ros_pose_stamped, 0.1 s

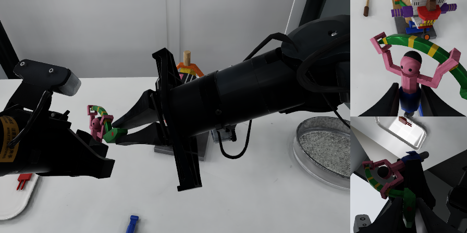R 214 40 262, 11 87 -49, -85 -17 -50, 12. L 236 102 210, 60 -34 -72, -44 -90 5, 23. Camera -2 -21 470, 76 1 -65, 0 -100 -1
right_pose: {position: {x: 0.2142, y: 0.0400, z: 0.2617}, orientation: {x: -0.738, y: 0.445, z: 0.207, w: 0.463}}
right_gripper: {position: 0.0124}
left_pose: {position: {x: 0.2360, y: 0.1023, z: 0.2097}, orientation: {x: 0.906, y: -0.201, z: 0.355, w: 0.107}}
left_gripper: {position: 0.0229}

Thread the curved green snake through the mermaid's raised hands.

right_pose: {position: {x: 0.2143, y: 0.0400, z: 0.2617}, orientation: {x: -0.738, y: 0.445, z: 0.208, w: 0.463}}
right_gripper: {position: 0.0000}
left_pose: {position: {x: 0.2366, y: 0.1032, z: 0.2084}, orientation: {x: 0.889, y: -0.232, z: 0.387, w: 0.078}}
left_gripper: {position: 0.0000}
